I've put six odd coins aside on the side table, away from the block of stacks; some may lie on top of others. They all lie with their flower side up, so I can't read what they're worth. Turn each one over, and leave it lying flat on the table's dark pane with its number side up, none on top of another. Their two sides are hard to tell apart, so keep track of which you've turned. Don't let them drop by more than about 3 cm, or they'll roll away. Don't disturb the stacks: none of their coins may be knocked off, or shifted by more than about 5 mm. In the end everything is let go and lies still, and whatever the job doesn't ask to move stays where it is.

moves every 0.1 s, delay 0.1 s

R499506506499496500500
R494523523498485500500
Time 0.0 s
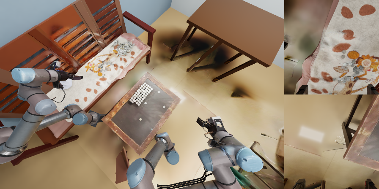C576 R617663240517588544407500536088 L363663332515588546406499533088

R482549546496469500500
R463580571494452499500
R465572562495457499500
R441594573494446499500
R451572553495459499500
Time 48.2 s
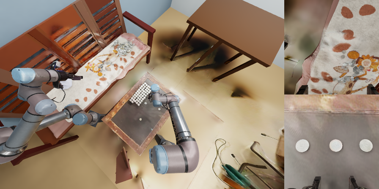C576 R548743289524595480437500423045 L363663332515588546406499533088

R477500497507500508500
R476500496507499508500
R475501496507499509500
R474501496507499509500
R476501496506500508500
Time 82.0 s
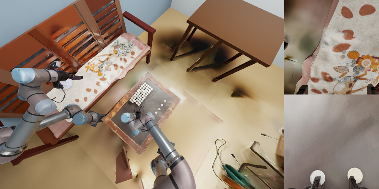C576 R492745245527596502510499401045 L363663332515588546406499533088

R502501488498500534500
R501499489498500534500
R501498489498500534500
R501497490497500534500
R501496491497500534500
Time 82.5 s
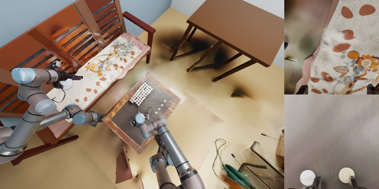C576 R493745241491600498510499401045 L363663332515588546406499533088

R501497494498500526500
R500496494498500527500
R500496495498500526500
R500497496499500521500
R500497496498500524500
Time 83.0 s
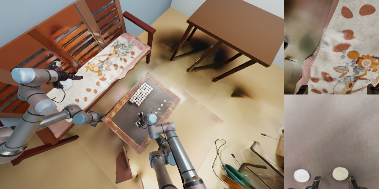C576 R493745238462592495510499401045 L363663332515588546406499533088

R500497496498500525500
R500498497498500521500
R500498496498500524500
R500499497498500525500
R500499497498500521500
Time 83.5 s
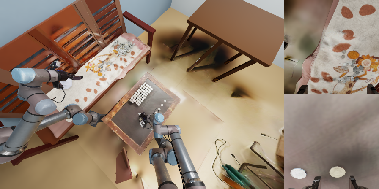C576 R493744237441580493511499401045 L363663332515588546406499533088

R500500498498500521500
R500500499498501521500
R500501499498501519500
R500501499498501517500
R500502500499500513500
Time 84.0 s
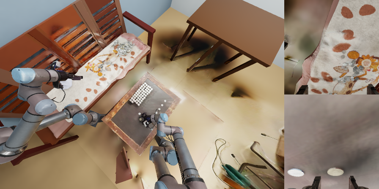C576 R493744236425565492511500401045 L363663332515588546406499533088

R500502500499500509500
R500503500500500506500
R500503500500500503500
R500503500
R499503500
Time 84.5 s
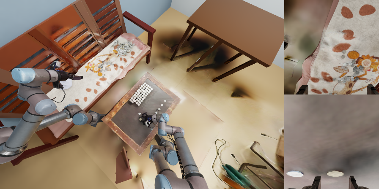C576 R493744236419558491511500401045 L363663332515588546406499533088

R500503500
R500503500
R500503500
R500503500
R500503500
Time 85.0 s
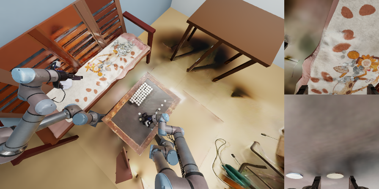C576 R493745236419558491511500401045 L363663332515588546406499533088

R500502500
R500502500
hold
hold
hold
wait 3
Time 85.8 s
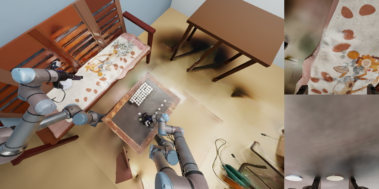C576 R493746236419558491511500401045 L363663332515588546406499533088

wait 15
R500500500500500500469
R500500500500500500469
R500500500500500500469
hold
R500500500500500500479
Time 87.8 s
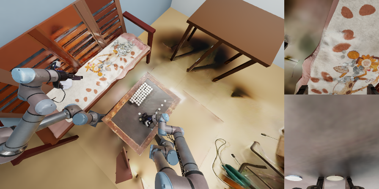C576 R493746236419557491511500401030 L363663332515588546406499533088

R500500500500500500489
R500494500500500500489
R500488500500500500489
R500485500
R500487500
R500491500
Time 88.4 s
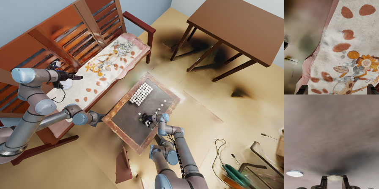C576 R493744236419557491511500401025 L363663332515588546406499533088

R500495500
R500497500
hold
hold
hold
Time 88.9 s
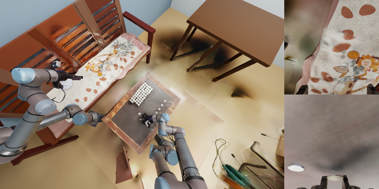C576 R493742236419557491511500401025 L363663332515588546406499533088

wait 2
R499499500500500492490
R499498500501500483490
R499497500502500475490
R499496500503500470490
R500496501504500468490
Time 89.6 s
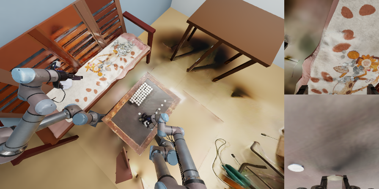C576 R493742236426566491511499401025 L363663332515588546406499533088

R500496501504501466490
R501497502504501466490
R501498502505501465490
R501499502505500465490
R501500502505500465490
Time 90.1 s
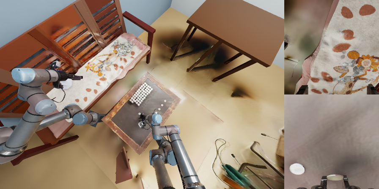C576 R493741236453588494511499401025 L363663332515588546406499533088

R502501501504500465490
R502502501504500465490
R503502501504500465490
R503503501504500465490
R503503501504500465490
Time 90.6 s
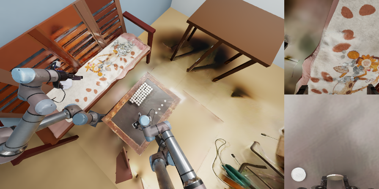C576 R494742236488599498511499401025 L363663332515588546406499533088

R503503501504500465490
R503503501504500465490
R503503501504500465490
R503503500504500465490
R503504500504499465490
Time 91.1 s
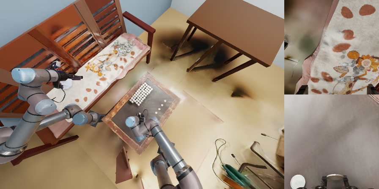C576 R495743237528596502510499400025 L363663332515588546406499533088

R503504500504499465490
R503505501504499465490
R503505501504499465490
R502505501504499465490
R502504501504499469490
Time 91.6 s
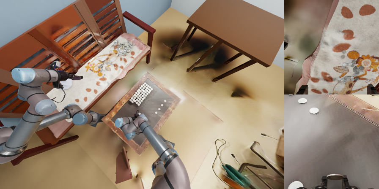C576 R497744237558581505510499400025 L363663332515588546406499533088

R501504500503499472490
R501503500503500479490
R501502500502500485490
R500501500501500490521
R500501500501500494521
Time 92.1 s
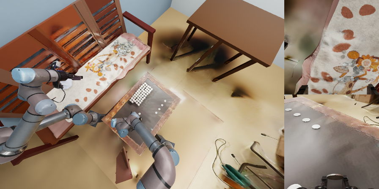C576 R497745237577563508510500401025 L363663332515588546406499533088

R500501500500500497521
R500501500500500498521
R495498499500500503515
R489495499499500507500
R484492498499500511500
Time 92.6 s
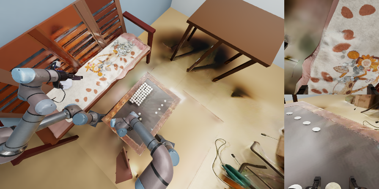C576 R497745237579561508510500401046 L363663332515588546406499533088

R482489498499500513500
R485491498499500511500
R490493499499500507500
R494496499500500504500
R497497500
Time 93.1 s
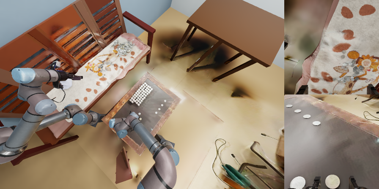C576 R493743236573568507510500401045 L363663332515588546406499533088

R499498500
hold
hold
R499494500500499502500
R499489500499499502500
